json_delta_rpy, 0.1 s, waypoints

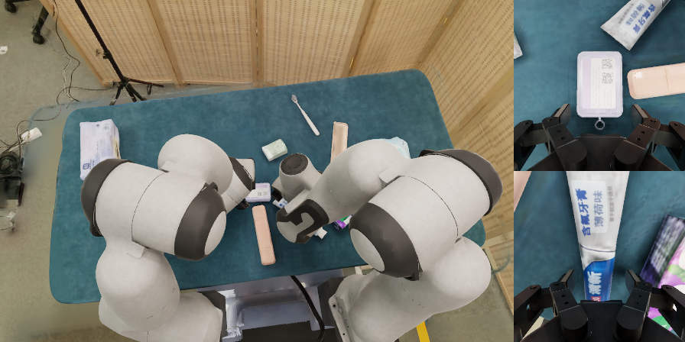R 255 -129 26, -18 -17 -97, 69 -73 0, 64. L 365 56 25, -2 -30 -95, -100 6 0, 79. Camera -27 37 1142, 38 -2 -92, -10 -99 -2

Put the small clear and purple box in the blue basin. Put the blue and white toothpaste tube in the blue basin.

{"right": {"position": {"x": 0.4, "y": 3.6, "z": -0.9}, "rotation": {"roll": -0.1, "pitch": 0.5, "yaw": -0.9}}, "left": {"position": {"x": 2.2, "y": 0.1, "z": -3.7}, "rotation": {"roll": -0.2, "pitch": 0.0, "yaw": -0.1}}}
